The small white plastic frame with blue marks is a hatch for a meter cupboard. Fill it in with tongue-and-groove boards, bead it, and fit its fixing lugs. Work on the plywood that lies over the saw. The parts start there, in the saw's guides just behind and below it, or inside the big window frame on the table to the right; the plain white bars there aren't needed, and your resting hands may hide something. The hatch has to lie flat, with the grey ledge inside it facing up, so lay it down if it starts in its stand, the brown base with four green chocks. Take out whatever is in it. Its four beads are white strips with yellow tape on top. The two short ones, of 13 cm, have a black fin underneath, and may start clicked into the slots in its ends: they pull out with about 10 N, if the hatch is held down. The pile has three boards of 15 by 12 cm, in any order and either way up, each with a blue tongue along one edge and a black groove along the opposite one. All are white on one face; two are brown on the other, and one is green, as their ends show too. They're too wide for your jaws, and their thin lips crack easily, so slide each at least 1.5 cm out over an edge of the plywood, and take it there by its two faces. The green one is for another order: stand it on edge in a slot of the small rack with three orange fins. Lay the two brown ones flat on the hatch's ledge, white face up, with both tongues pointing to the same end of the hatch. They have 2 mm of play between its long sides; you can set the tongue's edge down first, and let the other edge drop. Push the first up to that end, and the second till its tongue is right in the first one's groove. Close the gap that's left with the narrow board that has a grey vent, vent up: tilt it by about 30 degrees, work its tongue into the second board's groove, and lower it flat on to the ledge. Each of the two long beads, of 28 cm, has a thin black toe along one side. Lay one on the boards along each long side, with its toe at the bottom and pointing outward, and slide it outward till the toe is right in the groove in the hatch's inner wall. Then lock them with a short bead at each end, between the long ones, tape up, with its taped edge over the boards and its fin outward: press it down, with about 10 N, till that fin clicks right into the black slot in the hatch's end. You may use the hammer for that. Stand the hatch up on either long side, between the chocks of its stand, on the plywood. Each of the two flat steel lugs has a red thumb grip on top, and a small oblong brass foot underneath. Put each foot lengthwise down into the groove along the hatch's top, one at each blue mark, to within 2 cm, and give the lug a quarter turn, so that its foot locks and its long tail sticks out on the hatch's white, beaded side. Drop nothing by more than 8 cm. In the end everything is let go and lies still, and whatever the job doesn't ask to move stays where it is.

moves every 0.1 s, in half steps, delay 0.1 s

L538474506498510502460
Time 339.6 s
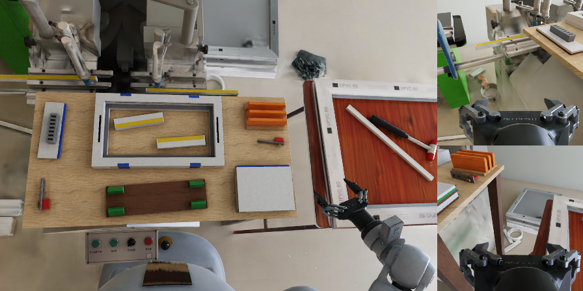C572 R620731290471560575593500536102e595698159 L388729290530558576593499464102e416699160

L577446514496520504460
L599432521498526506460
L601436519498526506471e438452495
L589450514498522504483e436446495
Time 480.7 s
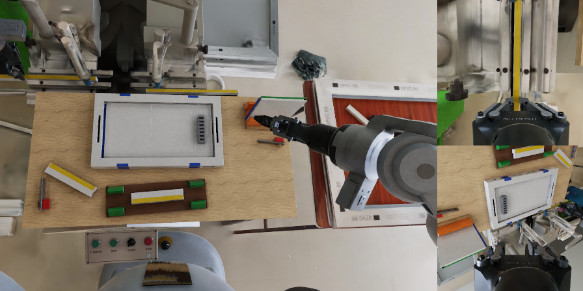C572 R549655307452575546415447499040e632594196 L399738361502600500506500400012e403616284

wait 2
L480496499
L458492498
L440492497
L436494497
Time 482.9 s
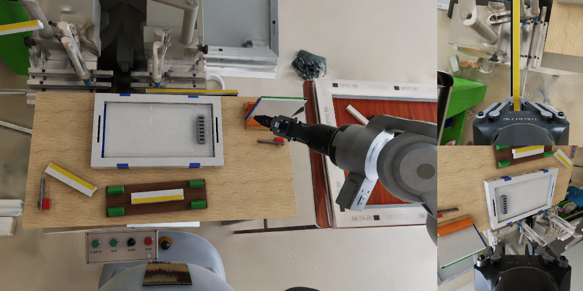C572 R549655307452575546415447499040e632594196 L383679352509598520523518404012e382596248

L581452472500510500490
L575472472494510504490
L571484473490510506490
L547486484494506504490
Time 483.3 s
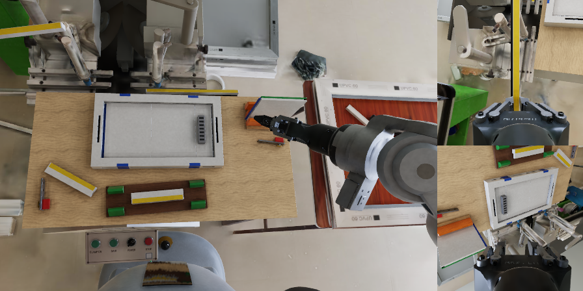C572 R549655307452575546415447499040e632594196 L400668346510597521517519403012e383590243

L543498482488504507490
L555508471479502511490e560450533
L563508471479504513490e572446539
L555516479479502515490
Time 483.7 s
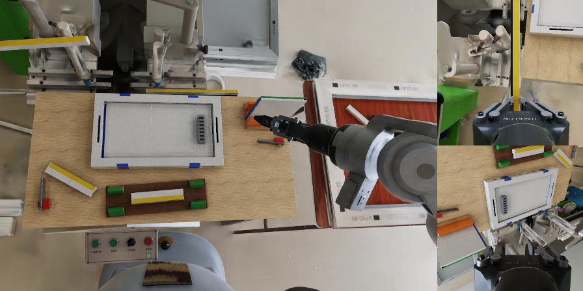C572 R549655307452575546415447499040e632594196 L412667342505599511513510401012e392583248

L557528485477500515490
L558526491481500515490
L556524497488502507490e566480539
L560530497492504498490e556486531
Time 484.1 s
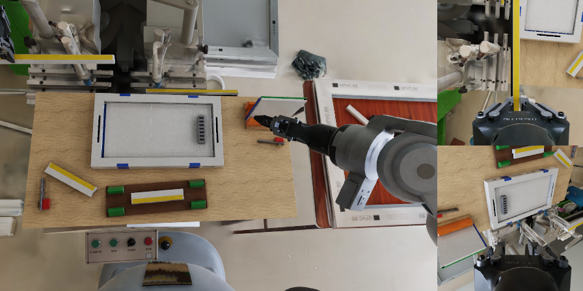C572 R549655307452575546415447499040e632594196 L424672339496600497512497401012e405578258

L556534495492504498490
L536524494494502500490
L544520496500504496490
L560518495504504492490e520490501
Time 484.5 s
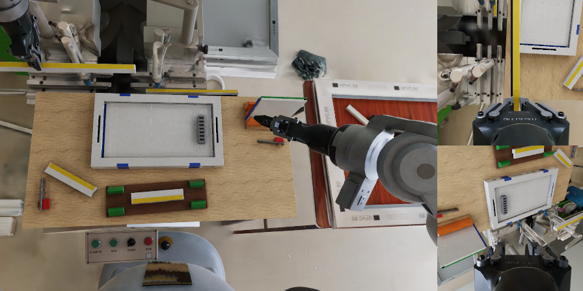C572 R549655307452575546415447499040e632594196 L433678338496600493510493401012e412577262

L572524489502504490490e522488501
L540514492
L540520490502502500490
L554532489
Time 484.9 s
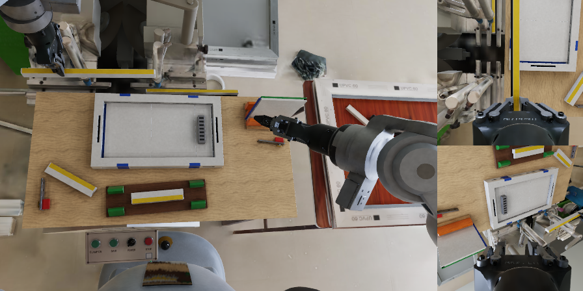C572 R549655307452575546415447499040e632594196 L445682338502600496508496400012e416576263

L567540481
L541526486498502498490e530492509
L539526488500500500490e534490508
L542534494
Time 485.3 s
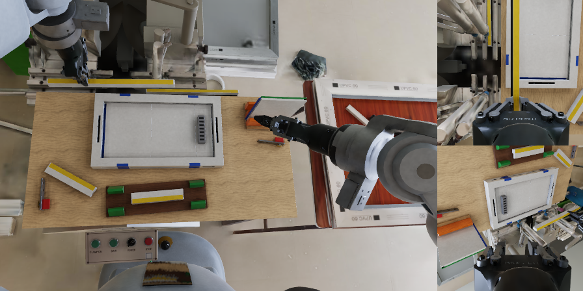C572 R549655307452575546415447499040e632594196 L456688336503600496507496400012e420575266

L557544485
L537530488
L542522490502500502490e537494510
L556524493e545494512
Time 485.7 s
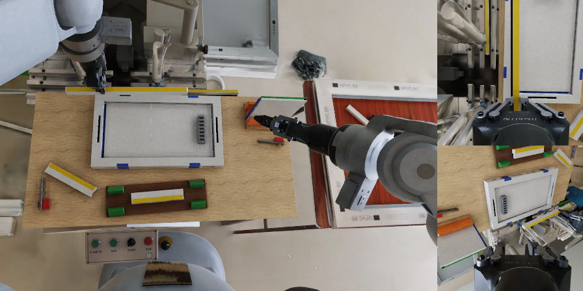C572 R549655307452575546415447499040e632594196 L465695335502600497508497400012e425576269

L557526487502504504490
L540520492
L534520492
L526522495
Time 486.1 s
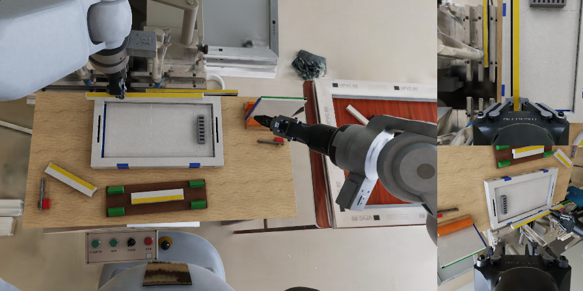C572 R549655307452575546415447499040e632594196 L474699334501600500507500400012e432576271

L524520495500502500490
L520514497e524496503
L516512495e526494501
L508510498500502500490
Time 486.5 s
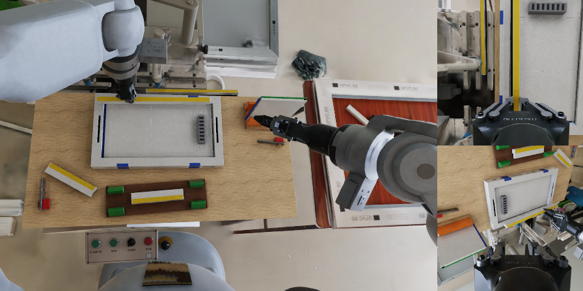C572 R549655307452575546415447499040e632594196 L479703333501600500506500400012e435577273

L506508500
L508508496
L510508496
L510508498
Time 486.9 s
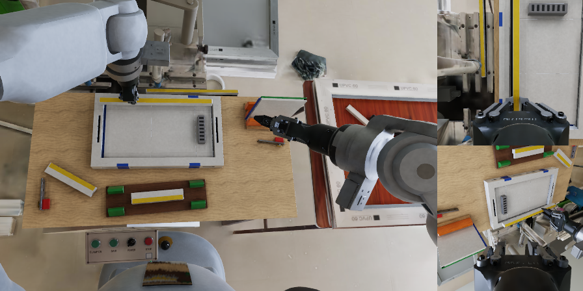C572 R549655307452575546415447499040e632594196 L481704333502600500505500400012e437577274

L508508498500502500490
L506504498e512496497
L504502496e512494495
L498498498
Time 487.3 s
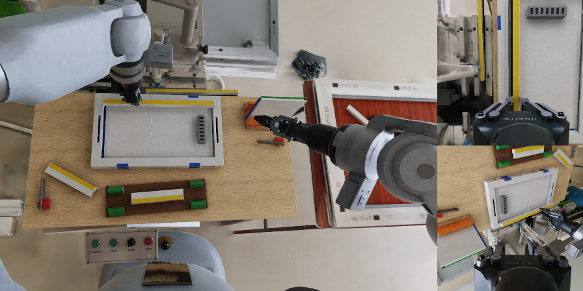C572 R549655307452575546415447499040e632594196 L482706333502600500504500400012e438577274

L496498500
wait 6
L498508500500500504490
L496514500500500508490
L498512500500500506490
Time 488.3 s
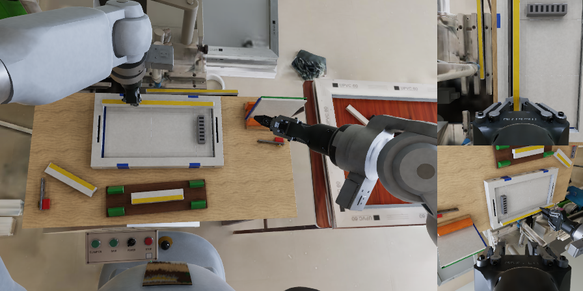C572 R549655307452575546415447499040e632594196 L482706332500600500504500400012e439577274

L498508502
L498508504
L498510502
L498510502
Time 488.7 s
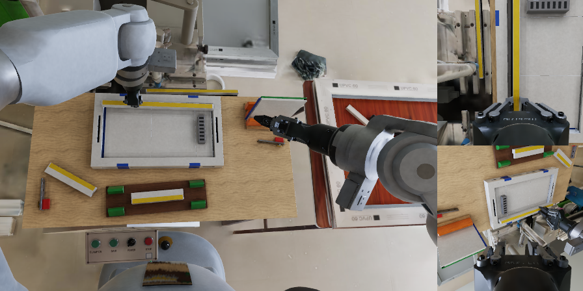C572 R549655307452575546415447499040e632594196 L482707332498600500504501400012e441577275

L502510502
L506510500
L504510502500500496490
L504510502500500494490
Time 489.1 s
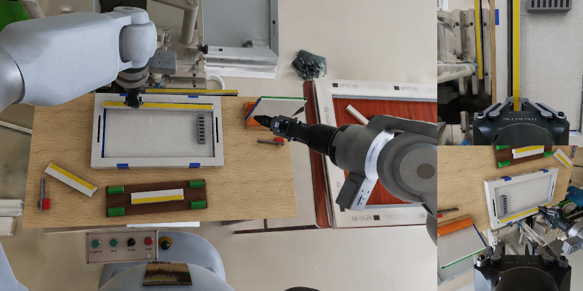C572 R549655307452575546415447499040e632594196 L482709332498600500504501400012e441578276

L500508500
L502504498
hold
hold
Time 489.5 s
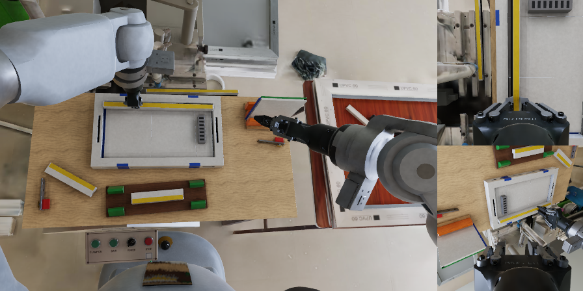C572 R549655307452575546415447499040e632594196 L482710333500600500504500400012e440579276

L500506500
L500508500
L500508500
L500506500
L500504498
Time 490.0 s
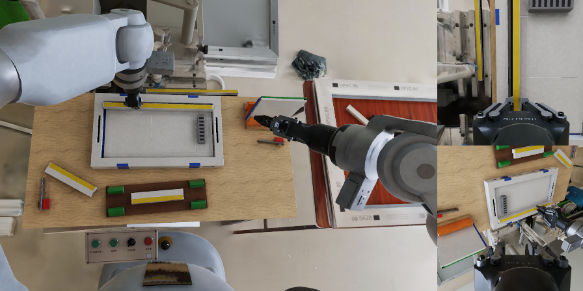C572 R549655307452575546415447499040e632594196 L482711333500600500504500400012e440579276

hold
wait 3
L500502500500500498514
L500502500500500498506
hold
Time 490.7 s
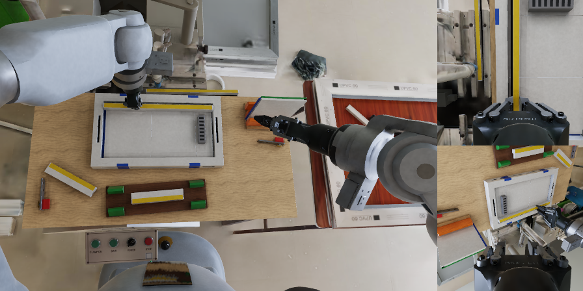C572 R549655307452575546415447499040e632594196 L482712333501600500504500400016e439579277

hold
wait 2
L500466500
L500430500
L500442508
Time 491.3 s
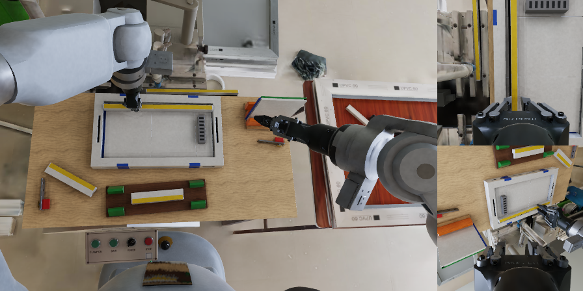C572 R549655307452575546415447499040e632594196 L482710331501600499504499400018e439579276

L500480508
hold
hold
L514500497509498488493
L530502497519498473493
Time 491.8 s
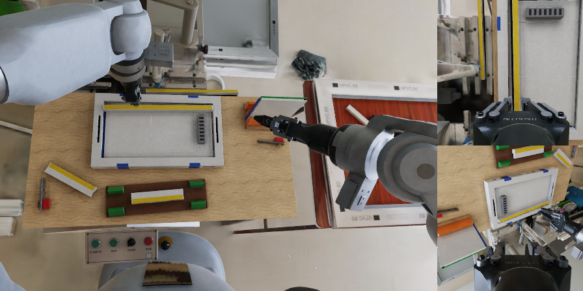C572 R549655307452575546415447499040e632594196 L483703333503600502504502400017e437576272

L535502486518502467491
L537504480518502467495
L535504482517500471490
L529504483513502475494e453508482
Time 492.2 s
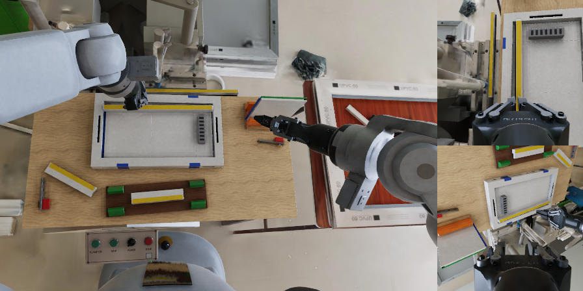C572 R549655307452575546415447499040e632594196 L489704333523596516507514401006e422577268

L525502487511502479500e463508486
L508502492506500490500
L508502494506500492500
L510500500508500490500
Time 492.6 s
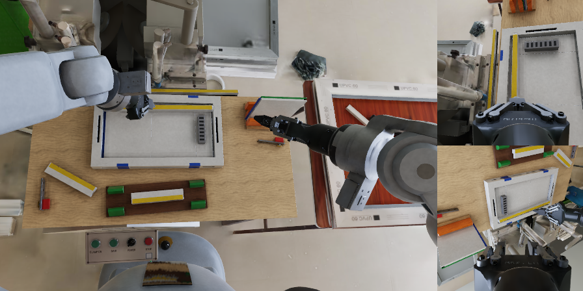C572 R549655307452575546415447499040e632594196 L494704331537590523509522403000e414579266

L510502494506500490500
L508504494506500492500
L510504494506500492500
L510504494506500490500
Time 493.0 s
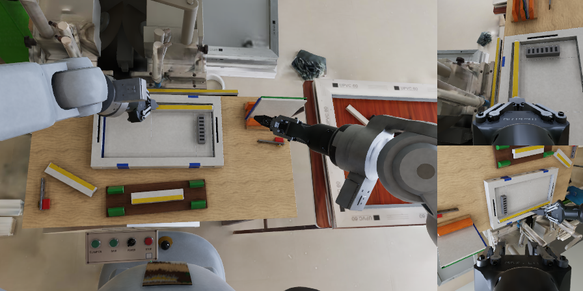C572 R549655307452575546415447499040e632594196 L496704331543586528510526404000e410581265

L506504496502500494500
L500504496
hold
hold
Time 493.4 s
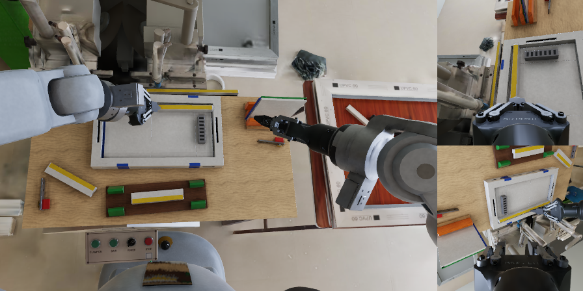C572 R549655307452575546415447499040e632594196 L497704330547583529512527404000e407583265

hold
L498524500
L498550498
L498550494
L500534494e493524518
L500514504e490518510
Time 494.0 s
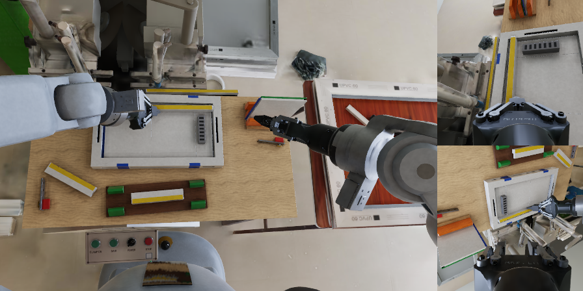C572 R549655307452575546415447499040e632594196 L497711330547583529512527404000e408585269

L500504508
L501496516
L501498514
L501498514
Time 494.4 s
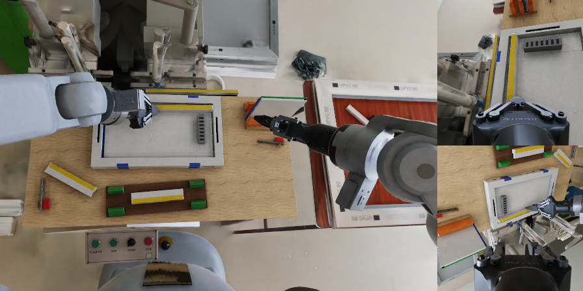C572 R549655307452575546415447499040e632594196 L497713331546584529512527404000e407588270

L503500512
L503500514
L503498514
L500498510
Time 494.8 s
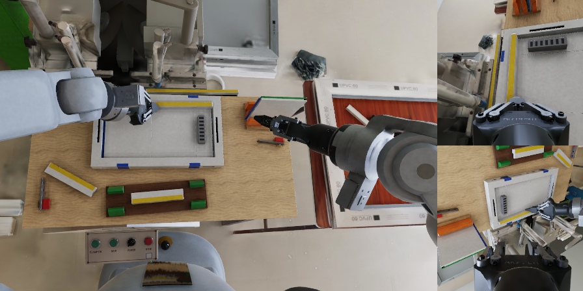C572 R549655307452575546415447499040e632594196 L497713334547584529512527404000e408588271

L502498504
L502458492
L503418480
L505436486e470486461
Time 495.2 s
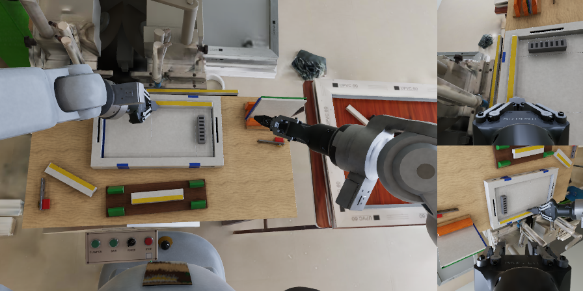C572 R549655307452575546415447499040e632594196 L496711333546584529512526404000e408587270

L504480494e479506489
L500502494
L502500496
hold
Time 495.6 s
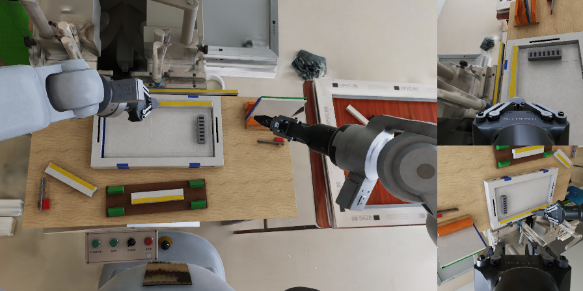C572 R549655307452575546415447499040e631593196 L497703332547584529512527404000e404585265

hold
hold
R497502520490514502479
R492502538480526503479
R494502550476530499485
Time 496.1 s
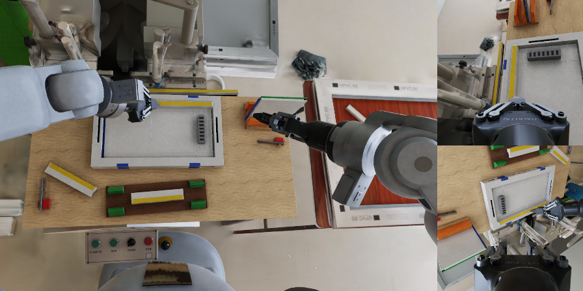C572 R548655309454576546417445508029e628589198 L497703331547584529512527404000e404585265

R494502552476530499500e441424569
R494502552476530499500e447442573
R490500551476530501500
R490498553476530501500
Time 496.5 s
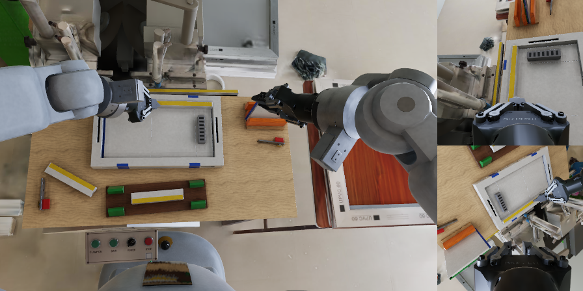C572 R546656318461583541422447533020e617574210 L497703331547583529512527404000e404585265

R493498554476530501500
R493498554478530501500
R491498555478532501500e453484574
R491502555476532501500e460494578
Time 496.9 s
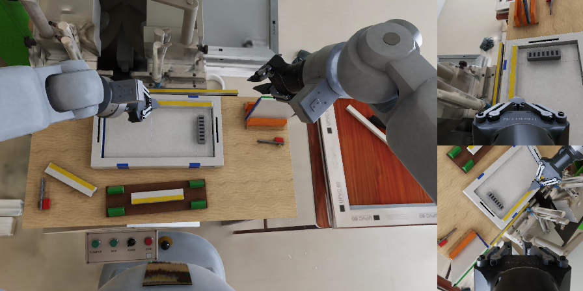C572 R544656328469590532435455562020e603565226 L497703331547583529512527404000e404585265

R487504555476530503500
R489516555478530503500
R489528555478530501500
R490548547478526501500
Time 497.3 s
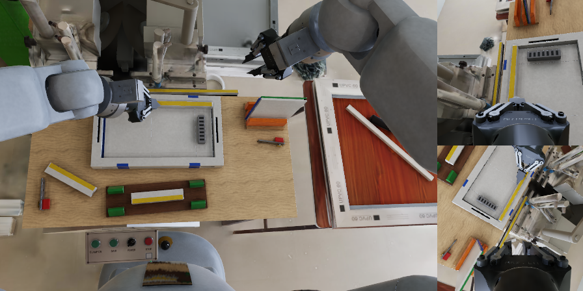C572 R542658338473594522453467582020e594565241 L497703331547583529512527404000e404585265

R490558545482524501500e486532581
R494552534484520501500e497534566
R489554527488514503500
R491562526490514502500
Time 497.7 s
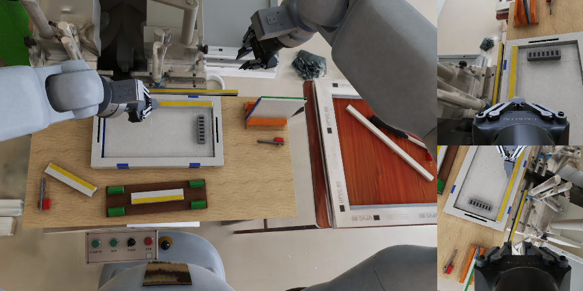C572 R540668345475596514466478591020e590569255 L497703331547583529512527404000e404585265

R493570522488514503500
R499550516490510500500e508534542
R501550514492508500500e516538539
R493558516494510502500
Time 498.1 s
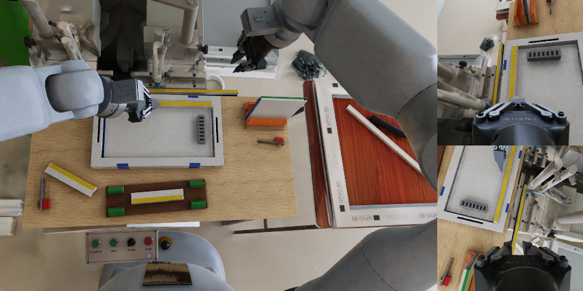C572 R539681350475597509475485596020e589576266 L497703331547583529512527404000e404585265

R495572516492510500500
R494550510494506500500
R499552512494506500500e512538531
R499562514494508500500e516548535
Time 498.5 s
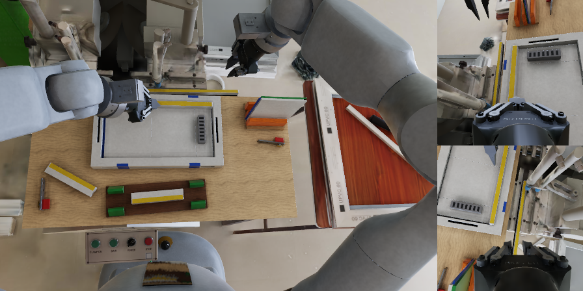C572 R538692352475597506481489597020e589583273 L497703331547583529512527404000e404585265

R494574510492510502500
R494550508496506502500
R496550510496506502500
R495560514494508500500
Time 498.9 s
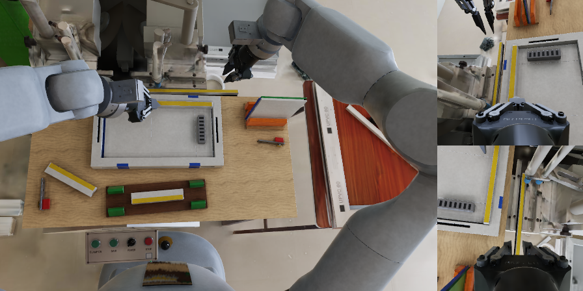C572 R538704354475597504486493599020e590591279 L497703331547583529512527404000e404585265

R497572512492508500500e504558536
R496552510496506500500e511548525
R496540508496506502500
R494536510
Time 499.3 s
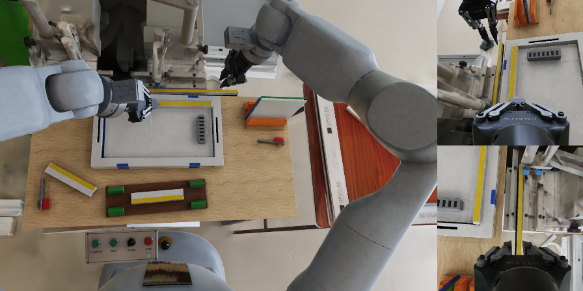C572 R538716356475597501491497600020e591599285 L497703331547583529512527404000e404585265

R496536508498504500500
R496528506496504500500
R498522506e507528512
R498518506e510526508
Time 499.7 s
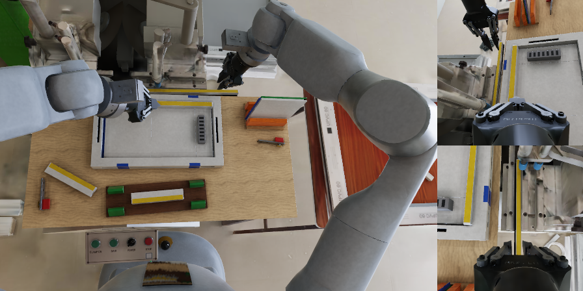C572 R537723358475597500494499600020e589605288 L497703331547583529512527404000e404585265

R496514504498502502500
R498512504
R498510504500502500500
R496510502
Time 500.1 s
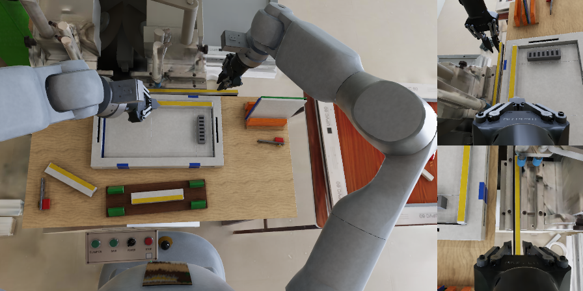C572 R537726358474597499495500600020e590608289 L497703331547583529512527404000e404585265

R496510502498502500500
R496510502
R498504502
Re508506500
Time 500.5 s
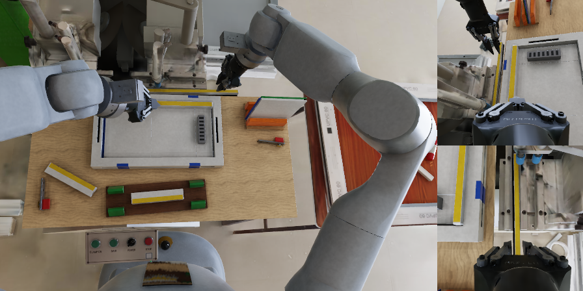C572 R537728358474597498496500600020e590610290 L497703331547583529512527404000e404585265

Re508506500
hold
hold
hold
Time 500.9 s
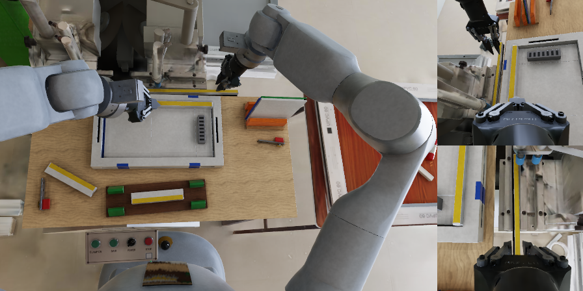C572 R537727358474597499496500600020e590611290 L497703331547583529512527404000e404585265

R496516502
R492528504
R490532502500498500500
R490524504
R492520504
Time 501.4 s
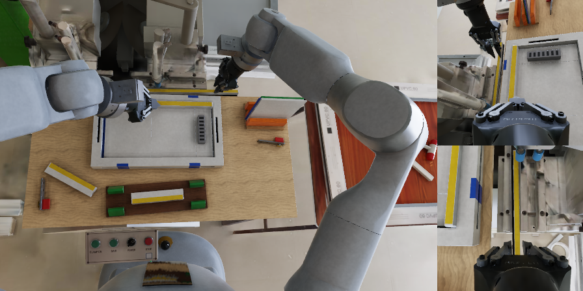C572 R536732359474597498495501600020e590614291 L497703331547583529512527404000e404585265

R492516502e504522506
R494508502e506518504
R496506500
R500508502
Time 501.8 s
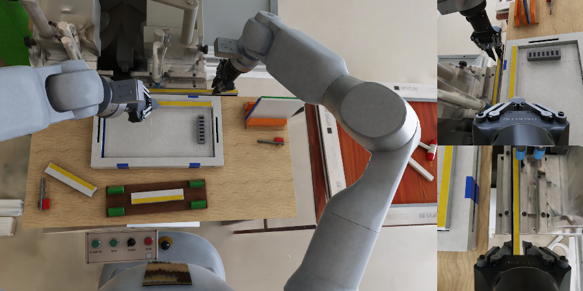C572 R535735359474597498495500600020e590617292 L497703331547583529512527404000e404585265

R500512500
R500510502
R498510502
R498506502500498500481
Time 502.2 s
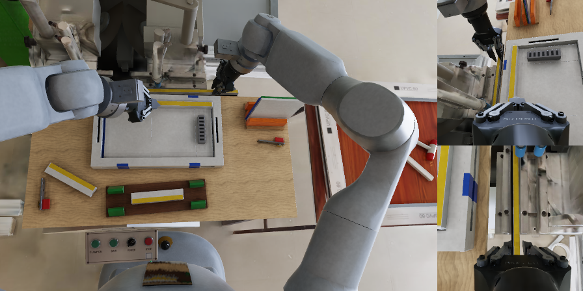C572 R535737359474597498495501600020e590618293 L497703331547583529512527404000e404585265

R498502500500498500481
R500500500500498500490e506506500
R500500500500498500490
R498500500500500500489
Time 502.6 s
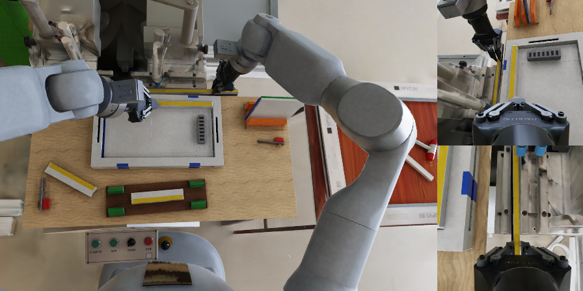C572 R535737359474597498494501600012e590619293 L497703331547583529512527404000e404585265

hold
hold
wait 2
R512498501 L472494493
R524496501 L443488487
